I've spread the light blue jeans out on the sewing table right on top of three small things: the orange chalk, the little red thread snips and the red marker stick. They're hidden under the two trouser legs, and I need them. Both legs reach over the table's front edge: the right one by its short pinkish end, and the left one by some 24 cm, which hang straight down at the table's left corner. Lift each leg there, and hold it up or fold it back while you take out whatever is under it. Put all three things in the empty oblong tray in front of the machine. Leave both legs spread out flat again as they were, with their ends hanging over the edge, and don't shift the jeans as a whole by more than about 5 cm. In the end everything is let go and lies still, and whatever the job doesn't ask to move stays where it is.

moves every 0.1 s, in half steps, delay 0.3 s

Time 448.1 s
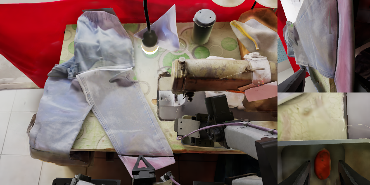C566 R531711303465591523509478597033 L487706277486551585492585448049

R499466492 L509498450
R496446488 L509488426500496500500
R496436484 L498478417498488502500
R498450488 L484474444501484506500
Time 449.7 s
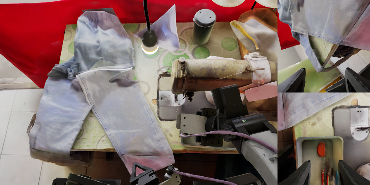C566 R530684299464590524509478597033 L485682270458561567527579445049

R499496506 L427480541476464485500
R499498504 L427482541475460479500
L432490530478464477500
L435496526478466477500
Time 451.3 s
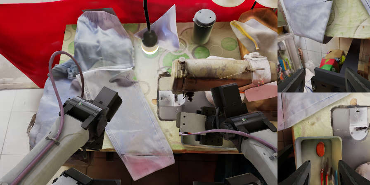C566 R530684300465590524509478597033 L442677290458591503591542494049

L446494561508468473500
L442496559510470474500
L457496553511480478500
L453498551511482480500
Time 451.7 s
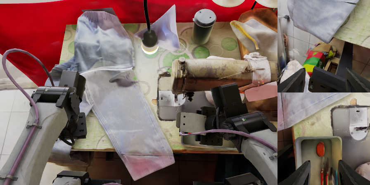C566 R530684300465590524509478597033 L431677294469595492593532519049

L445502551513482480500
L438502548513480482500
L433506542514480484500
L429508541514482484500
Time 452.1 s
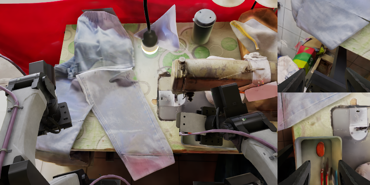C566 R530684300465590524509478597033 L423677298478597487591525534049

L421512538516478484500
L442508535514488488500
L444510531517488489500
L437512527517486489500
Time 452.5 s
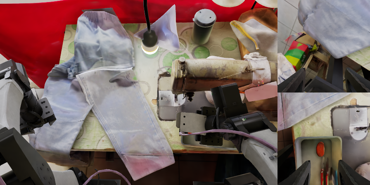C566 R530684300465590524509478597033 L410680301490598484584517551049

L419516524516482487500
L431514524515486492500
L436516518517488491500
L435520512517488491500
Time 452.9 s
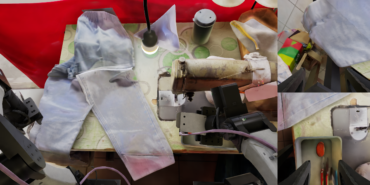C566 R530684300465590524509478597033 L400684301498599484578511561049

L422526506517484491500
L432520508515488494500
L436522505517490493500
L434522504519488493500
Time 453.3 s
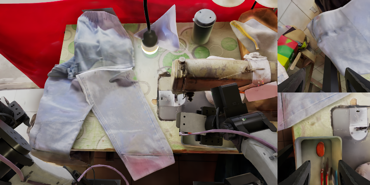C566 R530684300465590524509478597033 L391687301504599486572507569049

L422530495519484493500
L435524500516488496500
L441534501516488496500
L446542502513486494500
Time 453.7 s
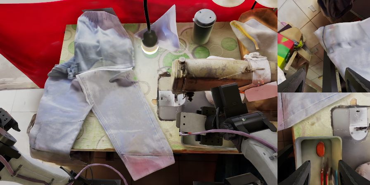C566 R530684300465590524509478597033 L380693296511599489563502577049

L441556499513482492500
L449546497511484494500
L460550500511482494500
L466556505509480495500
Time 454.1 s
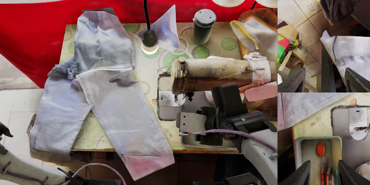C566 R530684300465590524509478597033 L373699293515598492557498582049

L466572503507476493500
L472562504507480493500
L481562505505478491500
L483564507504478487500
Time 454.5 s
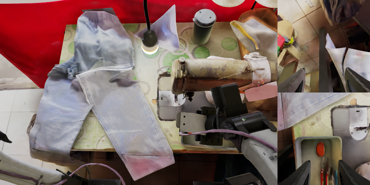C566 R530684300465590524509478597033 L367708290522597493548496588049

L487578506502476484500
L493560505504480487500
L505560503502480484500
L505560507501478482500
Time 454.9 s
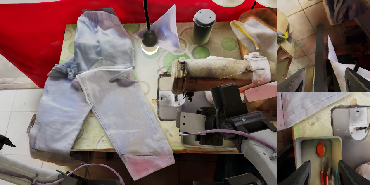C566 R530684300465590524509478597033 L366720288529596493539495592049

L507574507500476476500
L527582502498476470500
L538578498497476466500
L540572500495476466500
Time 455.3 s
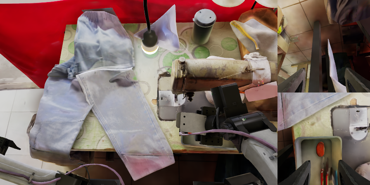C566 R530684300465590524509478597033 L365733287537593493528496596049

L531546504498480474500
L539544504498482476500
L547544505496482474500
L552556507496480472500
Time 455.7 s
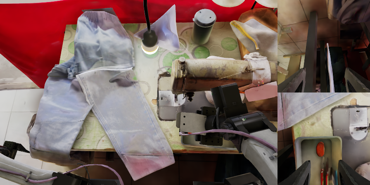C566 R530684300465590524509478597033 L369748286550586493518497598049

L551550505496482474500
L557532506499486478500
L552516508502490484500
L546510509502492488500
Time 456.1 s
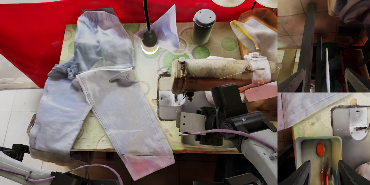C566 R530684300465590524509478597033 L373757285556582494512499599049

L542514510503492491500
L534516513505494493500
L530516514505494493500
L524514515505494495500
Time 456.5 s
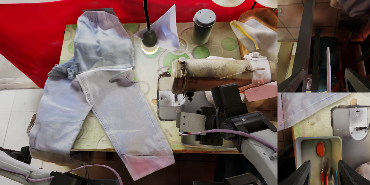C566 R530684300465590524509478597033 L381762284563577494507502600049

L528514512505494493500
L530514512505496493500
L530514512505496493500
L526510512505496493500
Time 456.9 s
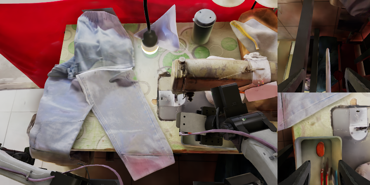C566 R530684300465590524509478597033 L384764284564577495506502600049

L522506511505496493500
L516504512505496493500
L516502512505496493500
L516502512503496493500
